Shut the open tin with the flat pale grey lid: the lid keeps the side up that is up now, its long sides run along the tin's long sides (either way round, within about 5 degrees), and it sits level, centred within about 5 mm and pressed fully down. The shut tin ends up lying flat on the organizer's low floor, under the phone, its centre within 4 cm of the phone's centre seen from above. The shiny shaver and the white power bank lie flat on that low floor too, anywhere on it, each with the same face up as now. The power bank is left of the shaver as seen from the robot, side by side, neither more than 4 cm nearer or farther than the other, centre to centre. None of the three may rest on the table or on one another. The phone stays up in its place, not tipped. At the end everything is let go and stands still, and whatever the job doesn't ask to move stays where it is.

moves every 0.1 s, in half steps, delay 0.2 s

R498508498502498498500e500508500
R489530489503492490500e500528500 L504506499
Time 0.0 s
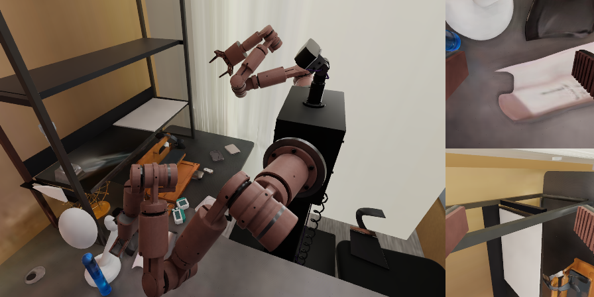C534 R487594568427561531557579478081e517593517 L427670360471595511537500593081e463646321

R482564482507486479500e503556504 L504506499
R481596475510480471500e509582505
R484626468511474463500e518602504
R495654457512468455500e530616504
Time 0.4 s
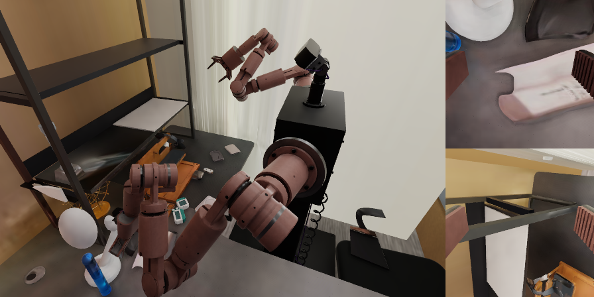C534 R485603566432568529567573487081e519602518 L427670360471595511537500593081e463646321

R513676447508464453500e544624503
R533688442502462450500e558624503
R556690436498462447500e570616503
R577684431494462449500e579608498
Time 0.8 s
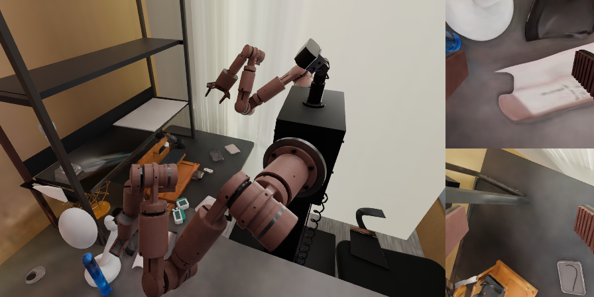C534 R485638558452585521588546512081e526627520 L427670360471595511537500593081e463646321

R593668431490464450500e583592496
R599642434489470456500e579576494
R594612443488476464500e571558493
R576578455489482472500e553540494
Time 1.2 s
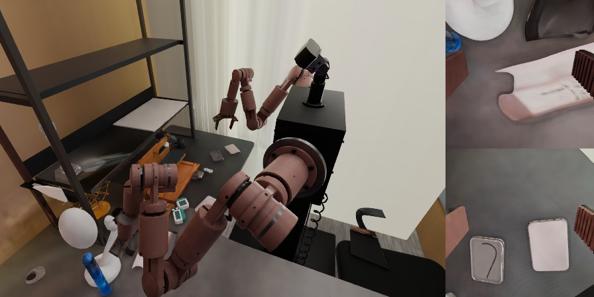C534 R503676543483598508592513537081e542648521 L427670360471595511537500593081e463646321

R546542471494490485500e531522496
R516514488497498496500e511506495
R501502494
R497500494
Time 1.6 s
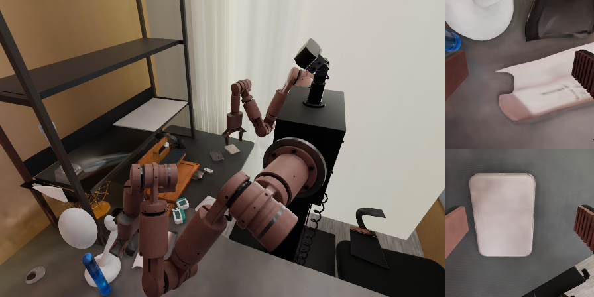C534 R516690536499600502588500547081e553657520 L427670360471595511537500593081e463646321

R497498494
R499498494
R499498496
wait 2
R499500496500500500490
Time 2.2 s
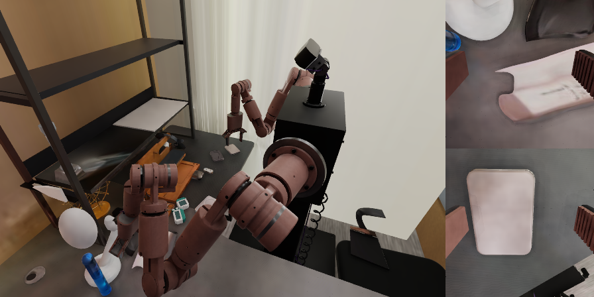C534 R516691536500600501588500548081e553657520 L427670360471595511537500593081e463646321

R499502496500500500490
R498502498500500500492
R498502498e495494471
R497502496e494492463
R497502492
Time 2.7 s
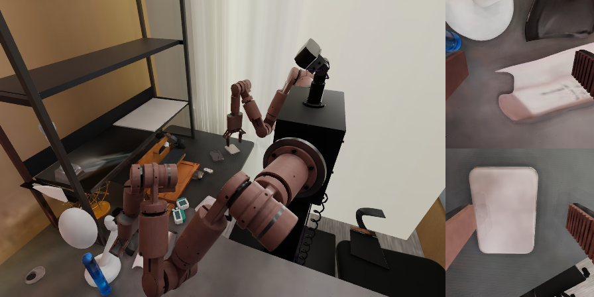C534 R516691535500600501588500548072e553657518 L427670360471595511537500593081e463646321

R499502496
R498502498
R498502498e494488463
R499502496e491486455
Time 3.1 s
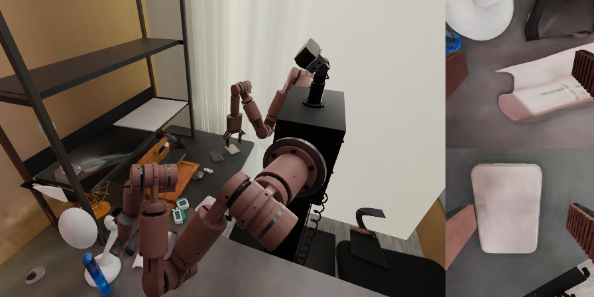C534 R516692534500600501588500548072e553656514 L427670360471595511537500593081e463646321

R497502490
R497502494
R499504496
R498502498e494486467
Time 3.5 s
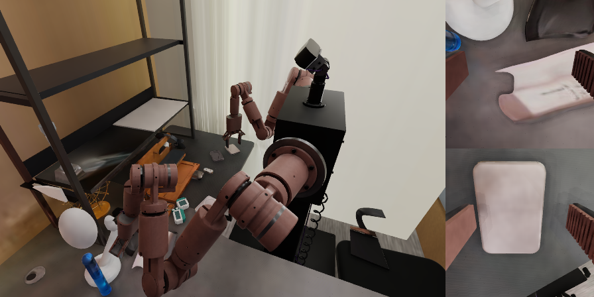C534 R515692533500600501588500548072e552654507 L427670360471595511537500593081e463646321

R498502498e492482463
R497502492
R499502494
R499502496500502500500
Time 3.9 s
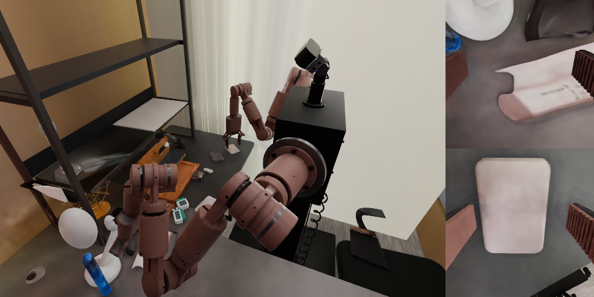C534 R515693533500600501588500548072e552652503 L427670360471595511537500593081e463646321

R498504498
R498504498e496492483
R499502496e496490483
R499502494
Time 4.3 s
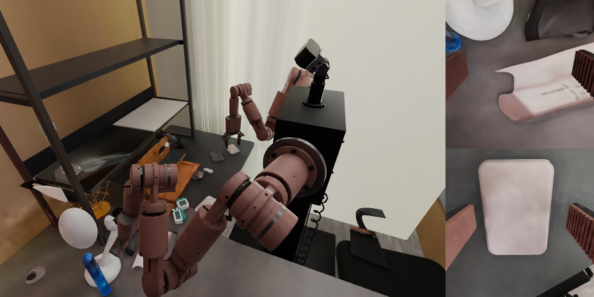C534 R514693532500600501588500547072e552652502 L427670360471595511537500593081e463646321

R497502496
R499502496
R500504498
R500504500
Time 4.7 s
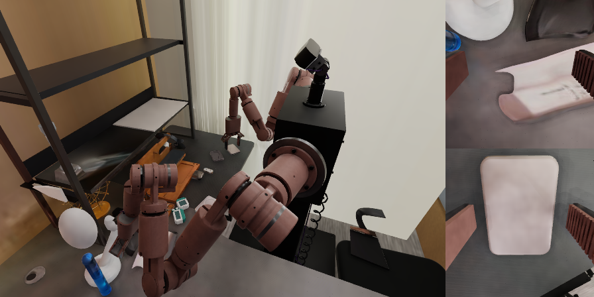C534 R514694531500600501588500547072e552651499 L427670360471595511537500593081e463646321

R498504500
R498504498
R500504498
R500504498
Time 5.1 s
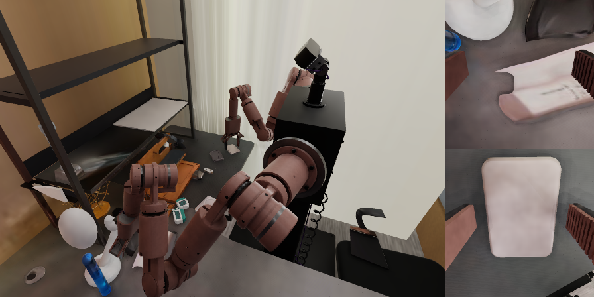C534 R513695532500600501588500547072e552651499 L427671360471595511537500593081e463646321

R500504500
R500504500
R500504500
R500504500
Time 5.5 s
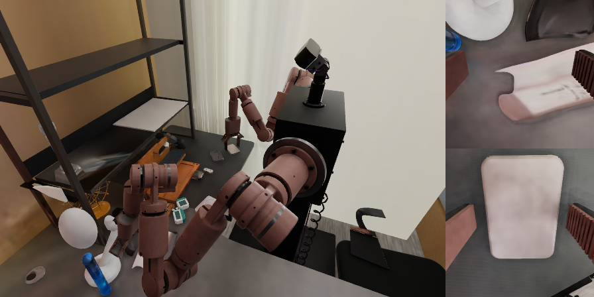C534 R513696531500600501588500547072e552651499 L427671360471595511537500593081e463646321

R500504500
hold
R500502498
R500504498
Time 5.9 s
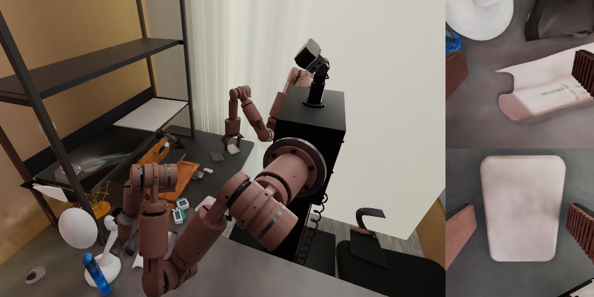C534 R513696531500600501588500547072e553651498 L427671360471595511537500593081e463646321

R500504500
R500504500e503506512
Re503506512
R500504502
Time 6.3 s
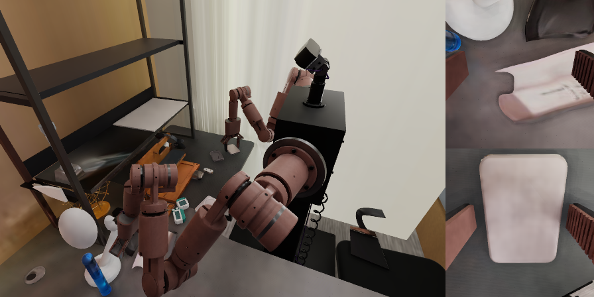C534 R513697531500600501588500547072e553651498 L427671360471595511537500593081e463646321

hold
R500504500
R502504500
R500500500
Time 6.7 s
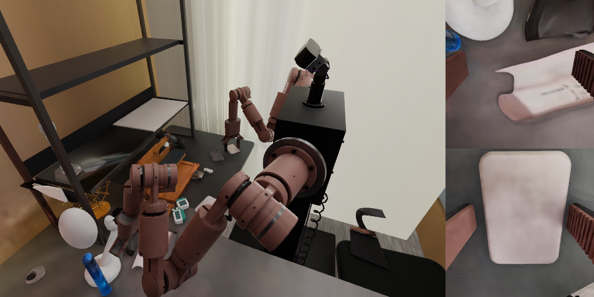C534 R513698531500600501588500547072e554652499 L427671360471595511537500593081e463646321

R500500500
R502498500
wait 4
R500494500500500500495
R500490500500500500495
R500494500500500500491
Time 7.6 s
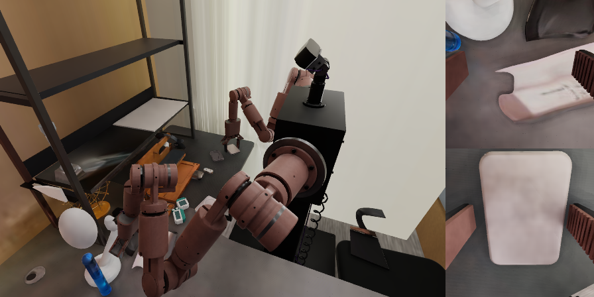C534 R513698531500600501588500547072e554653499 L427671360471595511537500593081e463646321

R500498500500500500491
R500500500500500500491
R500500500500500500491
R500500500500500500491
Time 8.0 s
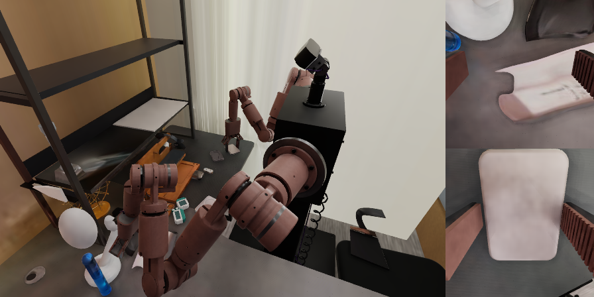C534 R514697531500600500588500547062e554652500 L427671360471595511537500593081e463646321

R500500500500500500491
R500500500500500500495
R500500500500500500495
R500484500500500500495
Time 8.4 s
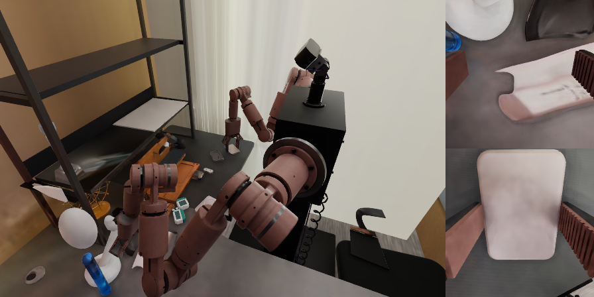C534 R514697531500600501588500547060e553652500 L427671360471595511537500593081e463646321

R500468500500500500505
R498468502
R498472502
R498486500
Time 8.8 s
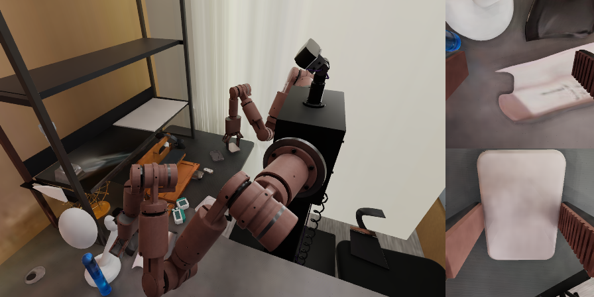C534 R514693531501600500588500547060e552651501 L427671360471595511537500593081e463646321

Re497494490
Re499494488
hold
hold
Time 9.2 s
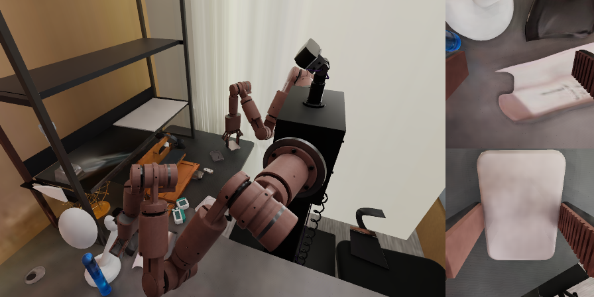C534 R514691531500600501588499547060e550650501 L427671360471595511537500593081e463646321

hold
R496498500e500500500
R481498494500502502500e496498503
R464498483500504504500e493498507
R455496476500504504500e490496513
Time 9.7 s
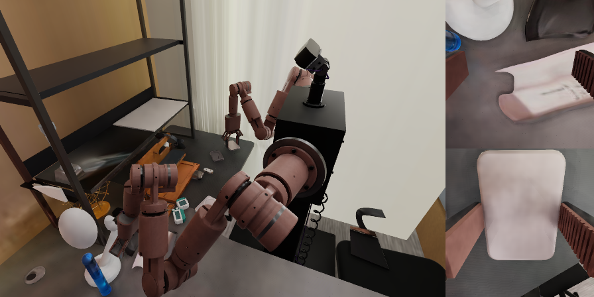C534 R513690530500600500589500546060e549650501 L427671360471595511537500593081e463646321

R449496472500506504500e488494517
R448496465500508502500e484492518
R450496464500508500500e483490520
R456498464500508500500e483490522
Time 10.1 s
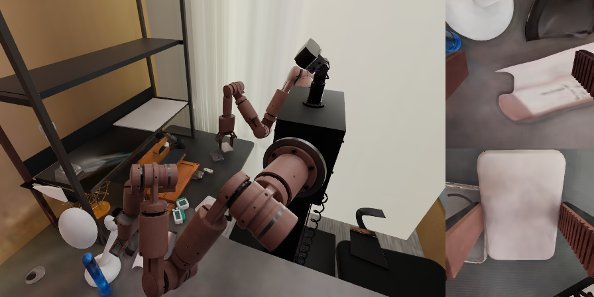C534 R503690525497600500591503541060e547649504 L427671360471595511537500593081e463646321

R466502466500510498500e485492520
R475504471500510496500e486490518
R483504476500508496500e488492517
R488504482500506496500e490494513
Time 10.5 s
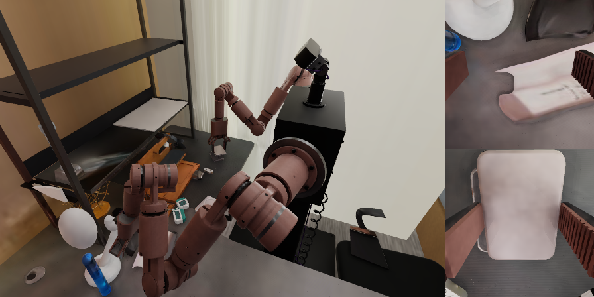C534 R495690517498600500594502534060e544647507 L427671360471595511537500593081e463646321

R493502491e495496505
R498500498e500500502
hold
hold
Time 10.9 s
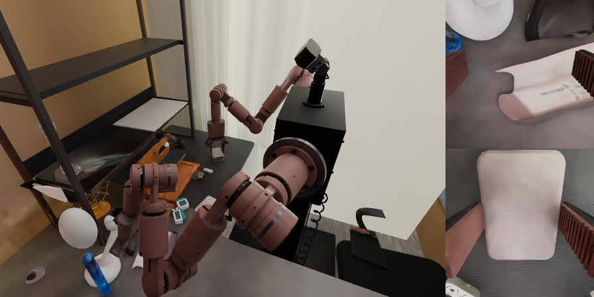C534 R492691513501600500595499530060e542646510 L427671360471595511537500593081e463646321

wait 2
R500502500
R500504500500502500500
R500504500
R500504500
R498504502
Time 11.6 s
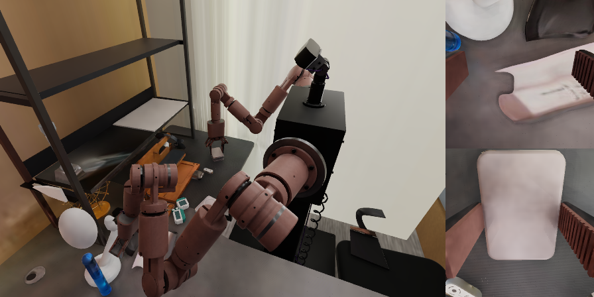C534 R492691514500600500596500529060e542646510 L427671360471595511537500593081e463646321

R500506502
Re504500486
R500502500e504498484
R498504498
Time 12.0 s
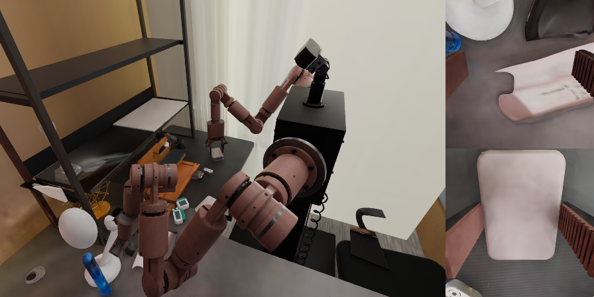C534 R491692514500600500596500529060e542646510 L427671360471595511537500593081e463646321

R500506500
R500504500
R500504500
R500506500
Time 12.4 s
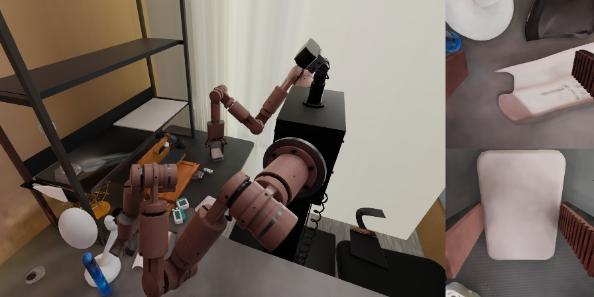C534 R491692514500600500596500529060e543646509 L427671360471595511537500593081e463646321

R500504500
R500502500
R500504500
R500506502e504500486
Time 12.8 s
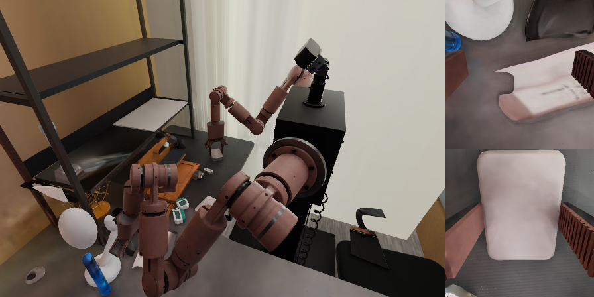C534 R491693514500600500596500529060e543646508 L427671360471595511537500593081e463646321

R500506500e504500486
R500504496
R500504500
hold
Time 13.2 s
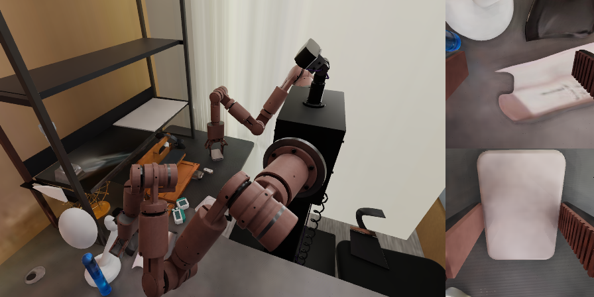C534 R491694514500600500596500529060e543646507 L427671360471595511537500593081e463646321

R500504500
R500504500
R500504500
R500504500
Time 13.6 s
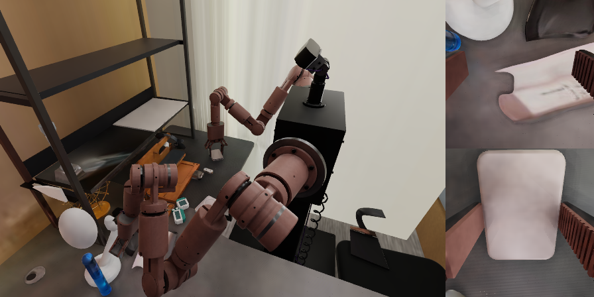C534 R491695514500600501596500529060e544646507 L427671360471595511537500593081e463646321

R500504500
R500504500
R500500500
R500500500
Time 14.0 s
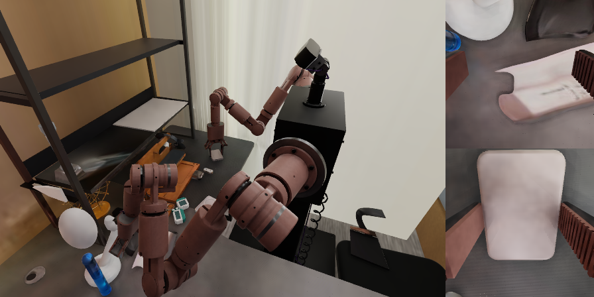C534 R491695515500600501596500529060e544647507 L427671360471595511537500593081e463646321

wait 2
R500500500500500500514
R500500500500500500511
R500502500500500500508
hold
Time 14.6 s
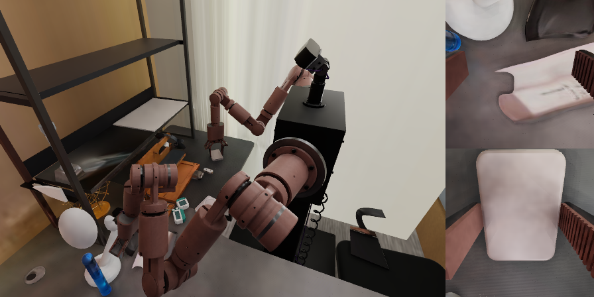C534 R491695515500600501596500529065e544647507 L427671360471595511537500593081e463646321

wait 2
R500500498506500503500
R502500496510500503500
R503498490516500504500
R503498488523500507500
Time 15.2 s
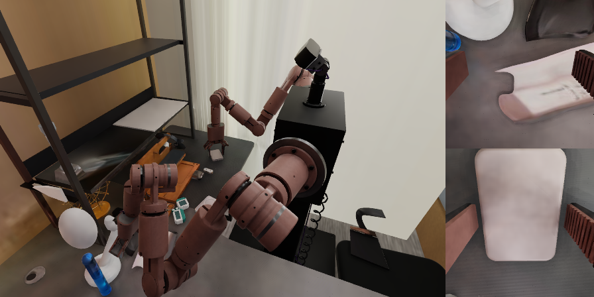C534 R491696514499600503596500529069e545647506 L427671360471595511537500593081e463646321

R504500484529498510500
R504500482533498510500
R506498481533498510500
R506498481533498510500
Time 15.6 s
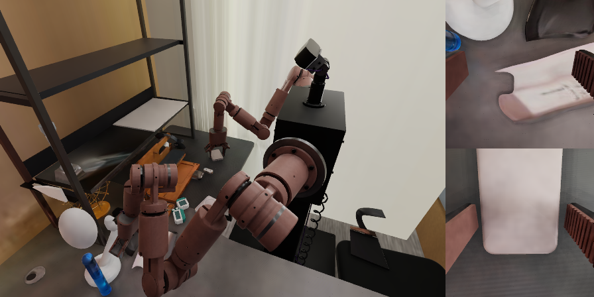C534 R492696512494598519596500529069e549649501 L427671360471595511537500593081e463646321

R504500484527498507500e508502499
R504500486520498504500e499500508
R500498496514500504500
R500498496508500503500
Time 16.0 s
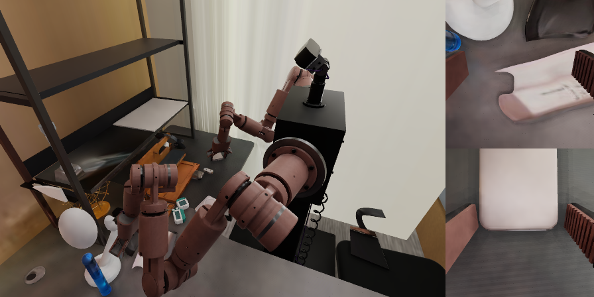C534 R493696508487589543596500529069e555650497 L427671360471595511537500593081e463646321

hold
hold
hold
hold
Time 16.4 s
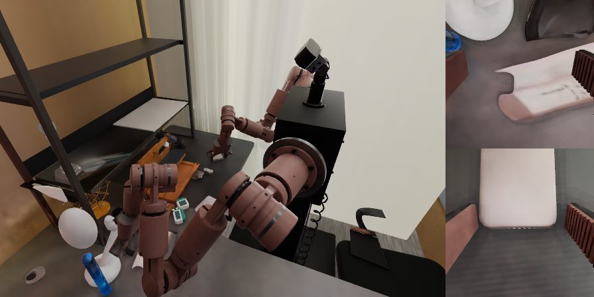C534 R493695508486587548596500529069e555650497 L427671360471595511537500593081e463646321

R500500500500500500492
R500500500500500500492
R500500500500500500483
R500500500500500500484
R500500500500500500488
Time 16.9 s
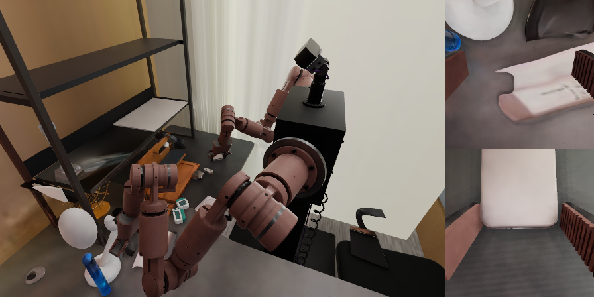C534 R493695508486587548596500529063e555650497 L427671360471595511537500593081e463646321

R500500500500500500492
R500500500500500500492
R500486500500500500492
R498470500
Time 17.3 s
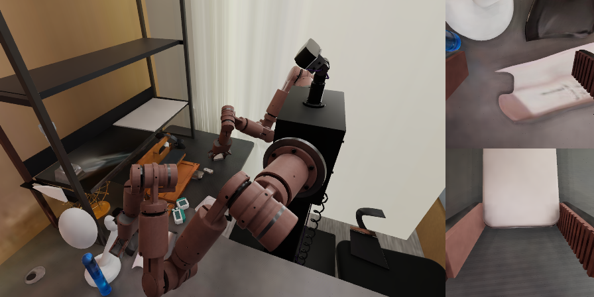C534 R493695508486587548596500529059e555650497 L427671360471595511537500593081e463646321

R493458495500496500490
R489452493
R480470485500476500490e479494522
R472488478500456500490e491510537
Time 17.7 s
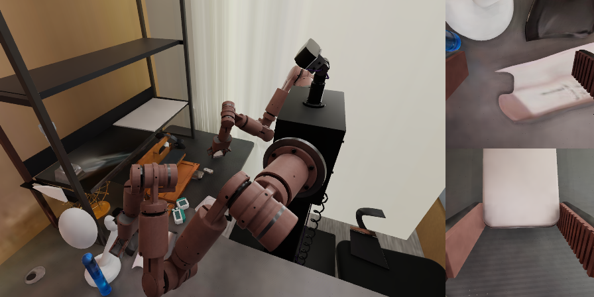C534 R493689507485586548595499531059e552648497 L427671360471595511537500593081e463646321

R466496480502450500490
R461502473500446500490
R461502471500446500490
R463502471500446500490
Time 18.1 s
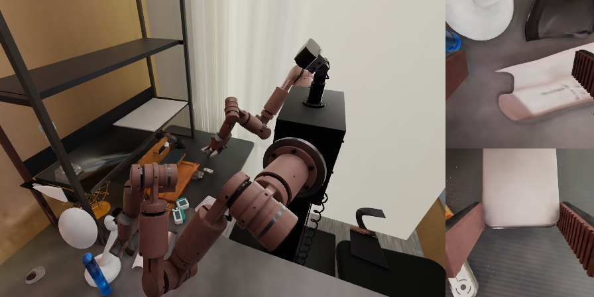C534 R486685502471587540580499560059e550648502 L427671360471595511537500593081e463646321

R461502471500446502490
R461504471500446502490
R463504473500446500490
R461502473500446500490
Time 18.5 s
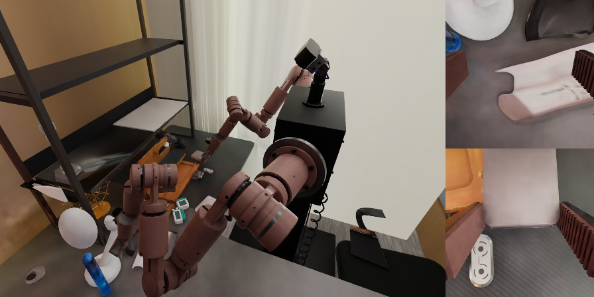C534 R478685495457586526552500586059e550651510 L427671360471595511537500593081e463646321

R462502477500450500490
R468504484500456500490
R465508490500474500490
R461510493500490500490
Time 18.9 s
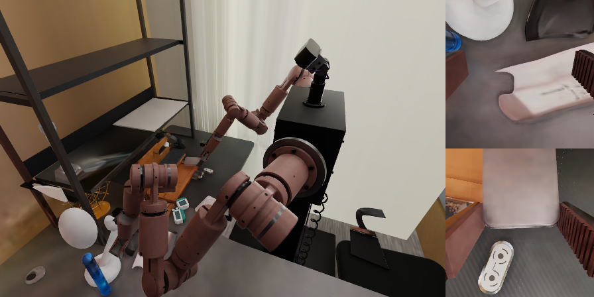C534 R470687488450587506511500599059e549652519 L427671360471595511537500593081e463646321

R456510495
R454512498
R466510498
R476506499
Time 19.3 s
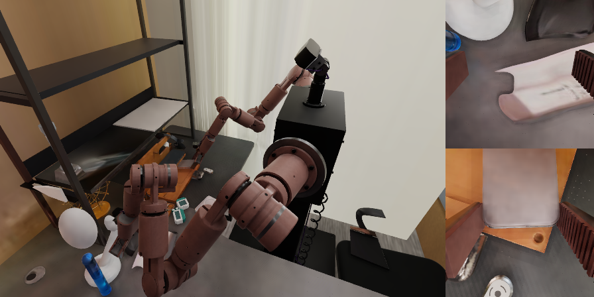C534 R460689487450587500498499600059e546649522 L427671360471595511537500593081e463646321

R488504501
hold
hold
hold
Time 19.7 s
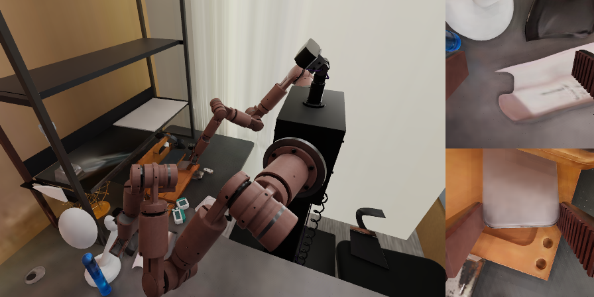C534 R456691487450587500498500600059e544648520 L427671360471595511537500593081e463646321

R498502500
R496502498
R496500498
R496500500
R496502500
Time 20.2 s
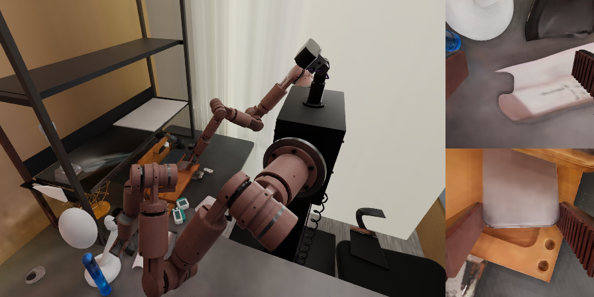C534 R455691486450587499498500600059e544648520 L427671360471595511537500593081e463646321

R494502499
R494502499
hold
R498502500
